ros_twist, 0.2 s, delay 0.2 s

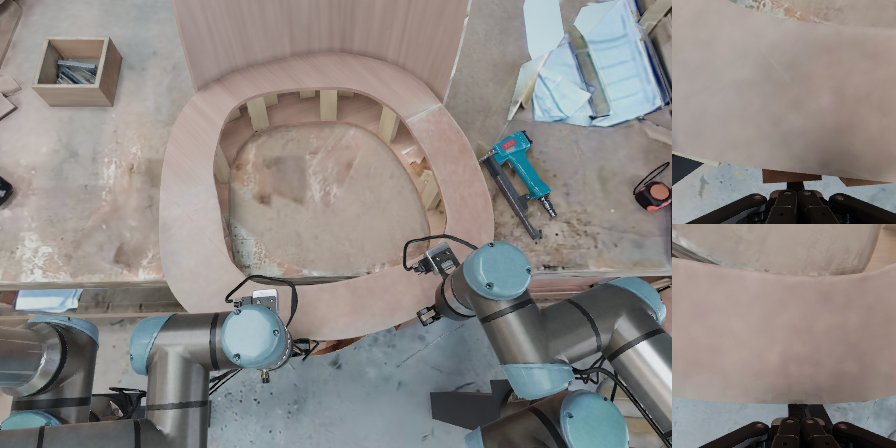R 207 -240 154, -1 -1 -100, 42 -91 0, 0. L 141 72 130, -1 -1 -100, 5 -100 1, 0. Camera 80 -16 999, 34 -3 -94, -3 -100 2

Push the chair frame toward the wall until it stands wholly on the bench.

right_twist: {linear: {x: 0.015, y: 0.001, z: 0.001}, angular: {x: 0.00, y: 0.00, z: 0.00}}
right_gripper: {position: 0.000}
left_twist: {linear: {x: 0.016, y: 0.002, z: 0.002}, angular: {x: 0.00, y: 0.00, z: 0.00}}
left_gripper: {position: 0.000}
